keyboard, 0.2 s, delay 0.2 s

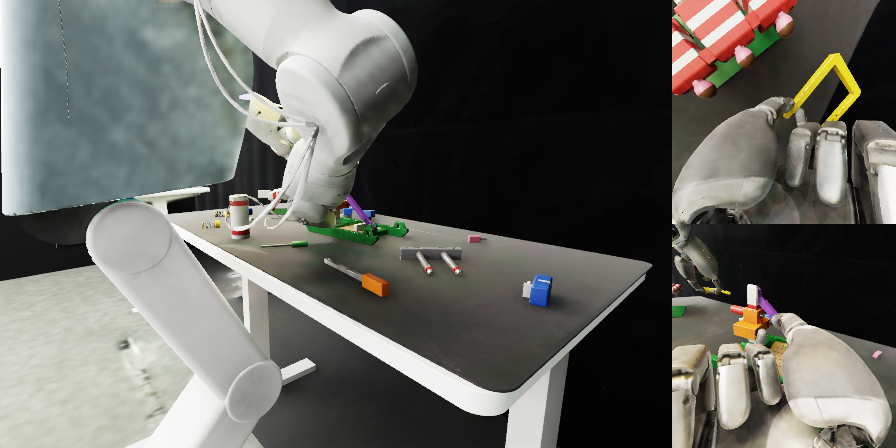R 3 105 876, 33 -29 90, 44 -80 -42, 20, tips -35 -81 200, -31 -105 199, -18 -75 101, 2 -78 93, 20 -85 82. L -86 128 1283, -18 82 54, 95 0 31, 9, tips -41 91 190, -41 107 192, -21 77 100, 0 79 94, 18 86 83. Camera 200, 0 19 98, 100 0 0

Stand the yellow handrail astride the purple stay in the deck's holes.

R> a1 r6 s7 i1 q1 z2 L> d1 s1 x9
